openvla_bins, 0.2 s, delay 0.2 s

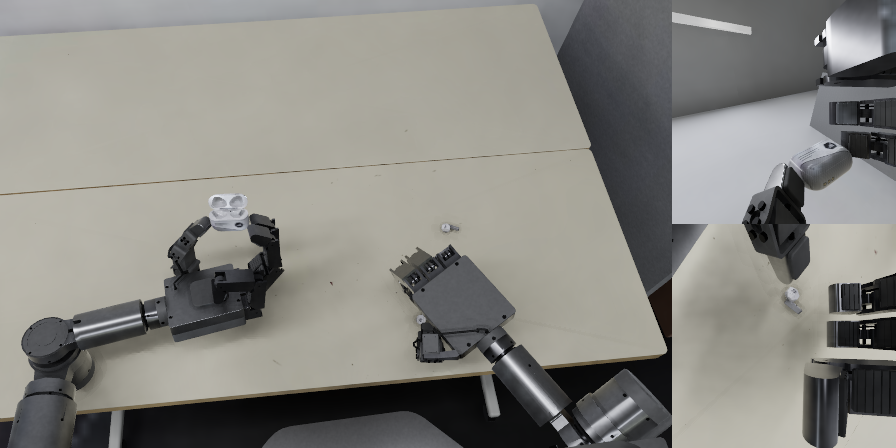R 137 132 883, -10 36 93, 9 93 -35, 28, tips -60 -71 133, -64 -105 128, -40 -122 128, -6 -90 63. L -151 5 793, 0 -90 -43, 99 6 -13, 44, tips -57 84 127, -69 144 128, -37 150 126, -11 105 32. Camera 887, 0 -48 -88

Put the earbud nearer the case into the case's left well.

129 129 127 128 128 128 62 128 128 128 128 128 128 128 128 128 128 128 128 128 128 128 128 128 128 84 128 128 128 128 128 128 128 128 128 128 128 128
